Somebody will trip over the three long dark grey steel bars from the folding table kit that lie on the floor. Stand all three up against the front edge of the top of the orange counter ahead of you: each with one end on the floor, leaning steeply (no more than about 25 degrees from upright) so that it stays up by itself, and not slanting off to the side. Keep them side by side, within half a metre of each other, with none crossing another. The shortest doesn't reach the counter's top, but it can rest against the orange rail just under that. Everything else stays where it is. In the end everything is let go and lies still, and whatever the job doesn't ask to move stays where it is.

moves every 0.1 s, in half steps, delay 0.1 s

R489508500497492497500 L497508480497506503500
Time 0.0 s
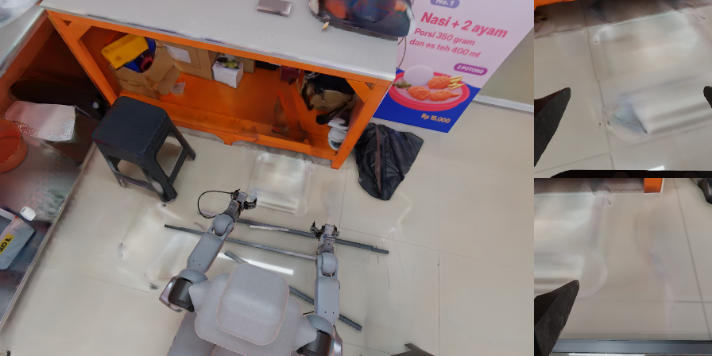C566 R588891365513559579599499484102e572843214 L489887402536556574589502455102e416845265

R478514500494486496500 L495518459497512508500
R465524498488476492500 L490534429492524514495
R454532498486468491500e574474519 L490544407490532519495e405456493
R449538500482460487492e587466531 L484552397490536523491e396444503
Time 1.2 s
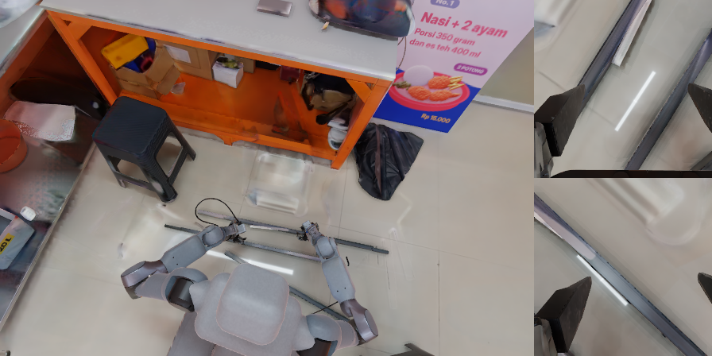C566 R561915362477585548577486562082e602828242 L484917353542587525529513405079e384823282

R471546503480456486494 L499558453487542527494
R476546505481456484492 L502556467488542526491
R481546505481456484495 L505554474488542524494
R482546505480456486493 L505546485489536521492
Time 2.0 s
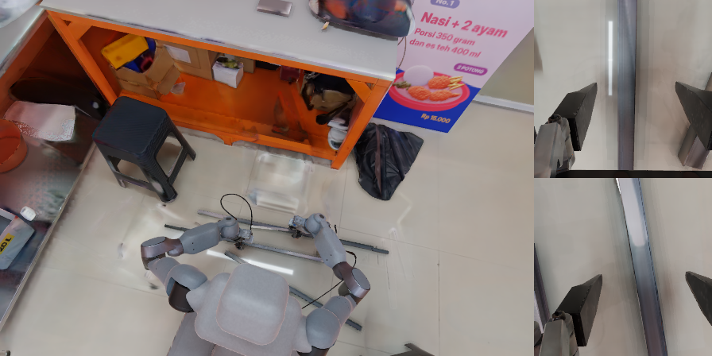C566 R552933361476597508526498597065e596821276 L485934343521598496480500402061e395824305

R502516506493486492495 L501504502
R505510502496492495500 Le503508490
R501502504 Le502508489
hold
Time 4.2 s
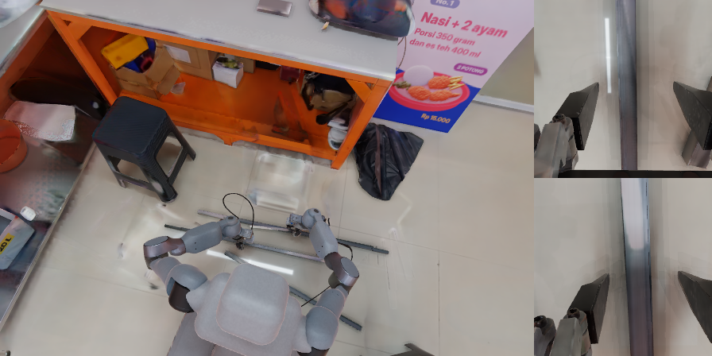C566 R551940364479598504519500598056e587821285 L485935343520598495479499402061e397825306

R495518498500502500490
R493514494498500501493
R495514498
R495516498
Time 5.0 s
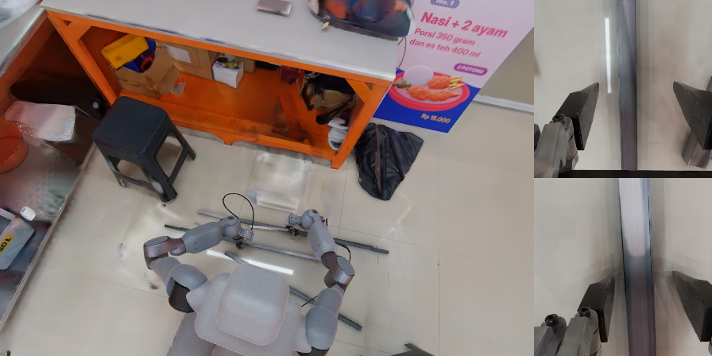C566 R551945364479598504520500598047e583823286 L485935343520598495479499402061e397825306

R494514496
R495516498
R500500500
R500500500
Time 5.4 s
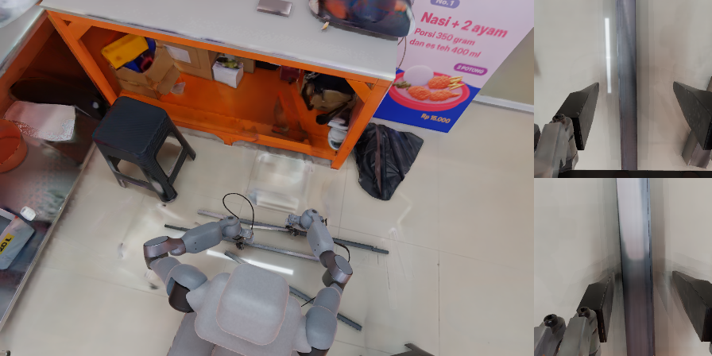C566 R550945364479598504520500598048e581823287 L485935343520598495479499402061e397825306

hold
hold
R498496501
R498492501
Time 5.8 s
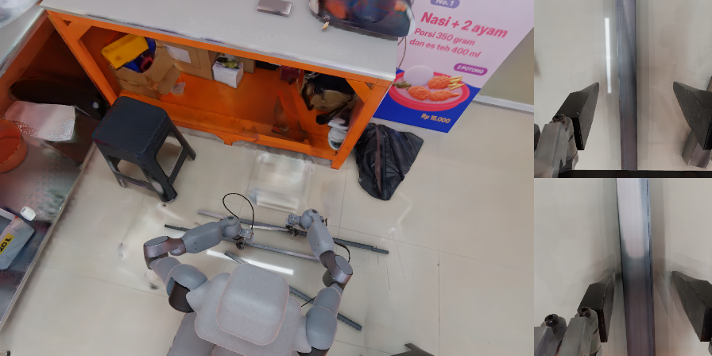C566 R550945364479598504520500598047e582823287 L485935343520598495479499402061e397825306

R498494501500500500460
R500498500500500500460
R499500498500500500464
R500500500500500500481
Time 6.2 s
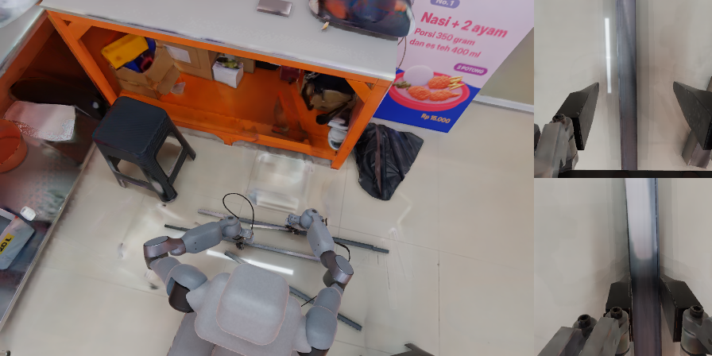C566 R550945364479598504519500598021e582823287 L485935343520598495479499402061e397825306

R500500500500500500480
R500500500500500500480
R500490500
R500480500
R498460501
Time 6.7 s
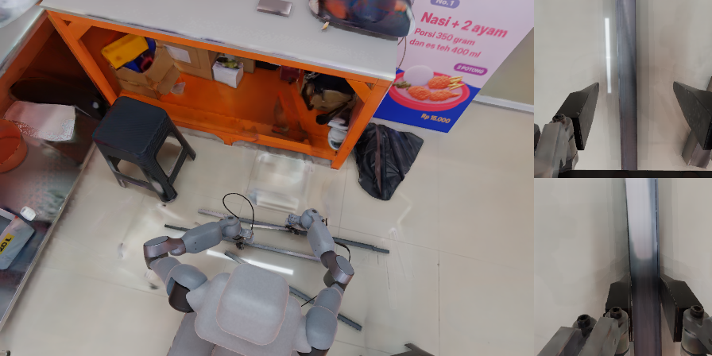C566 R551943364480598503520501598021e584822286 L485935343520598495479499402061e397825306

R496444506
R493440509
R491442510
R492456507
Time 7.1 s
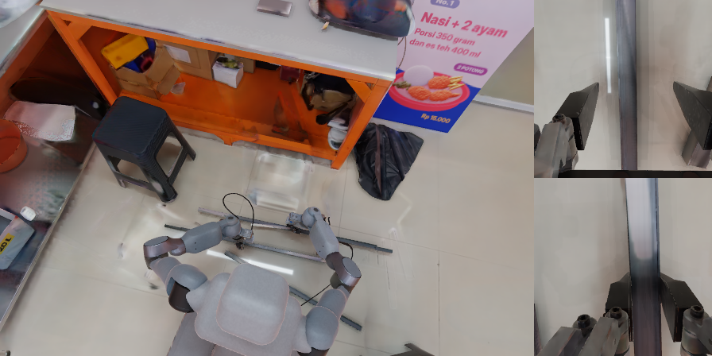C566 R551934363480598503520501598021e590820284 L485935343520598495479499402061e397825306

R494466507
R497482503
R498490505
R498494505
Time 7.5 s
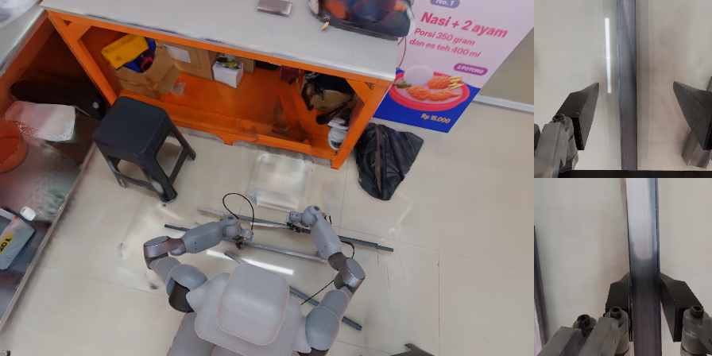C566 R551930364480598504519500598021e592818284 L485935343520598495479499402061e397825306

R498494505
R497494503
R497494503
R499496503
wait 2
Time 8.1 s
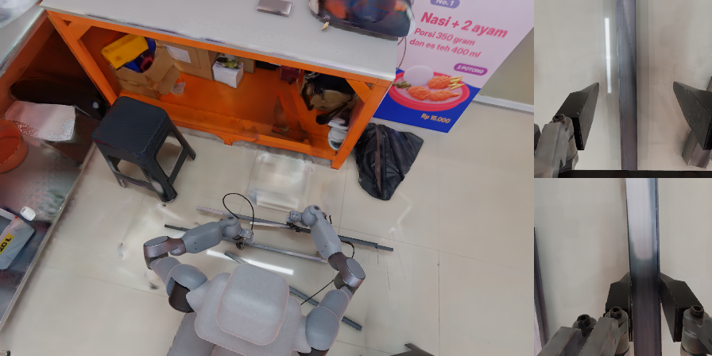C566 R550930364480598504519500598021e593818283 L485935343520598495479499402061e397825306

hold
R499480509501504504490
R498460516503510507490
R496434529504516511490
R492420535504520516490
R490402540508522521490
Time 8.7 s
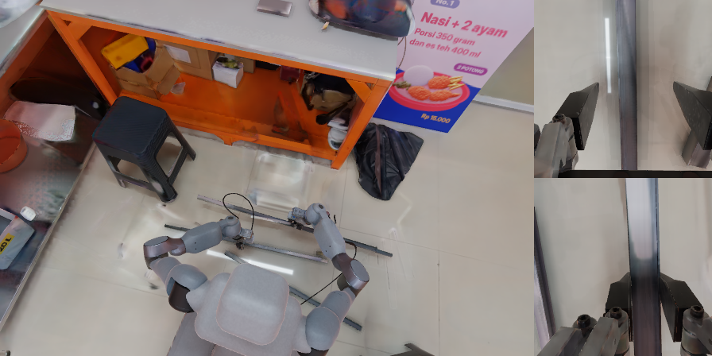C566 R549918369472596508530501595021e597816281 L485935343520598495479499402061e397825306

R491392542510524522490
R491388538510524522490
R488390535512524521490
R486390531512522521490
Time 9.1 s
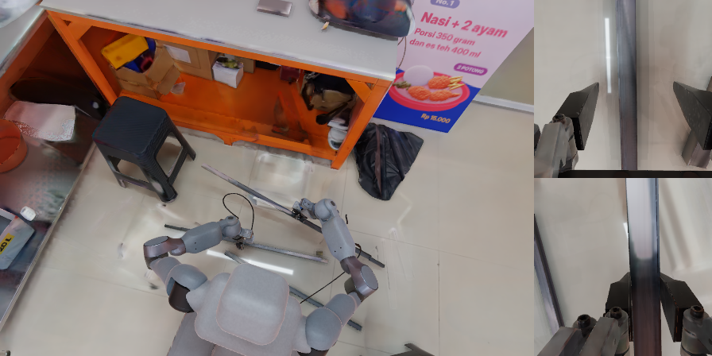C566 R548896376461590520547500588021e603814276 L485935343520598495479499402061e397825306

R487390527514520520490
R487386527515520522490
R488388524515520522490
R488388526516520520490
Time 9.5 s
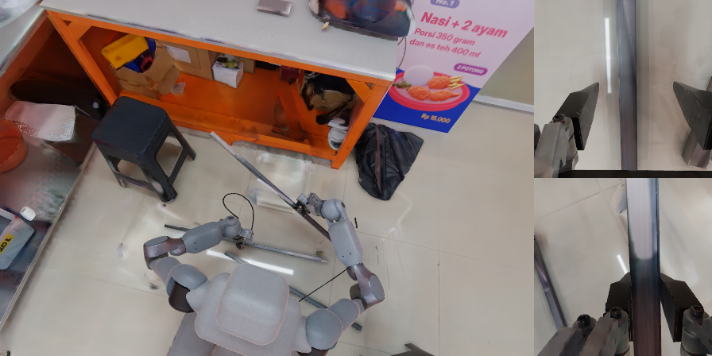C566 R546874382452581535560501580021e609812269 L485935343520598495479499402061e397825306

R488386524518520519490
R497388525518518513490
R492392524516518513490e538444488
R490390530518518514490
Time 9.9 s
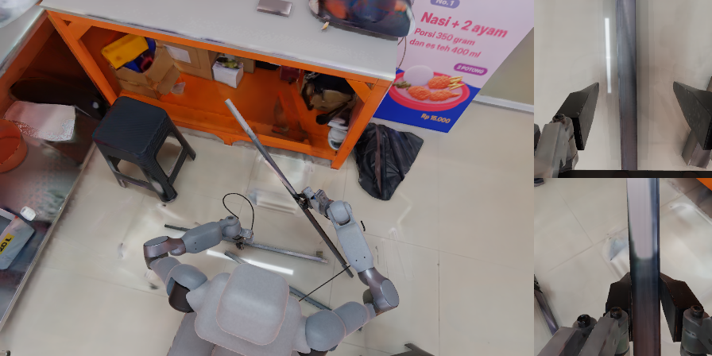C566 R544851388448569551572502570021e617803265 L485935343520598495479499402061e397825306

R492390535520520514490
R491390542521522516490e507490495
R493394548520524514490e501496504
R495398560522528513490
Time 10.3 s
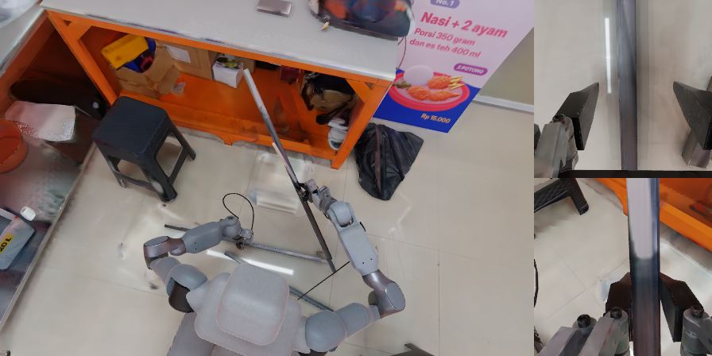C566 R544830396452556568582501557021e618801265 L485935343520598495479499402061e397825306

R493404565524528512490
R490422568521528511490e478514536
R495434575521530509490e475504546
R498450574517528506490
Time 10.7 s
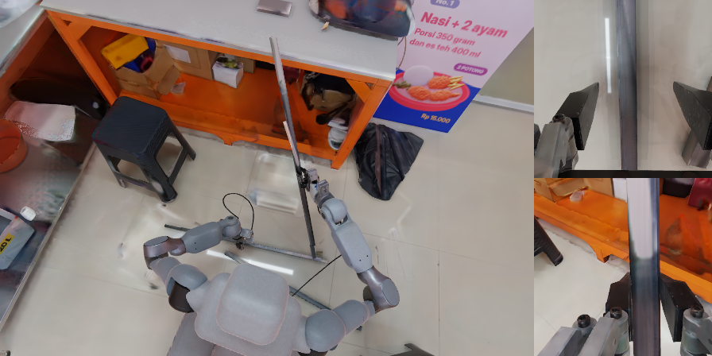C566 R544813411466541585593500537021e614804270 L485935343520598495479499402061e397825306

R497462570516524507490
R501474558512520504490
R504478561512522504490e476490543
R507480568514524503490e472488549
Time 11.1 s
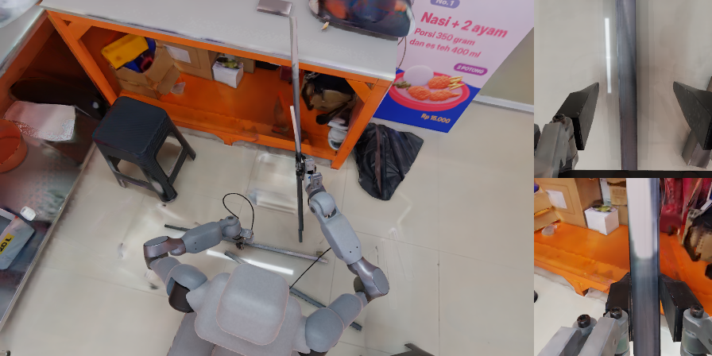C566 R544807424479532593598501522021e607806280 L485935343520598495479499402061e397825306

R503480559513520501490
R501484559513522501490
R505486569515526501490
R500490562513520501490
